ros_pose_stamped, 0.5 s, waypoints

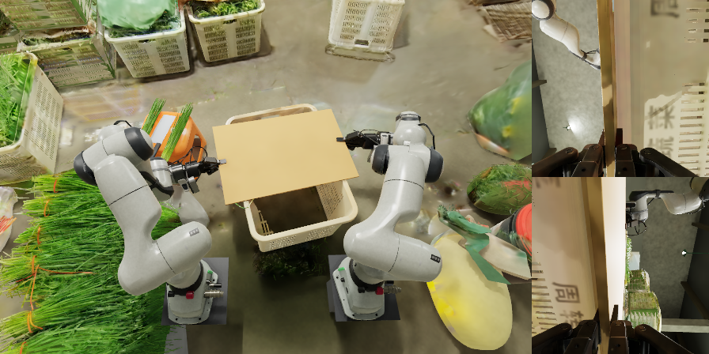R 621 -325 -7, 7 100 -3, 0 3 100, 10. L 510 216 -3, 26 -96 -2, 1 3 -100, 10. Camera -197 45 1205, 46 -1 -89, -2 -100 0
right_pose: {position: {x: 0.6206, y: -0.3246, z: -0.0067}, orientation: {x: 0.024, y: 0.717, z: 0.696, w: 0.025}}
right_gripper: {position: 0.0100}
left_pose: {position: {x: 0.5100, y: 0.2160, z: -0.0031}, orientation: {x: -0.088, y: 0.709, z: -0.692, w: 0.099}}
left_gripper: {position: 0.0100}

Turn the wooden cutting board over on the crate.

right_pose: {position: {x: 0.6285, y: -0.3264, z: -0.0053}, orientation: {x: 0.033, y: 0.708, z: 0.704, w: 0.032}}
right_gripper: {position: 0.0000}
left_pose: {position: {x: 0.5047, y: 0.2070, z: -0.0028}, orientation: {x: -0.071, y: 0.704, z: -0.703, w: 0.072}}
left_gripper: {position: 0.0000}
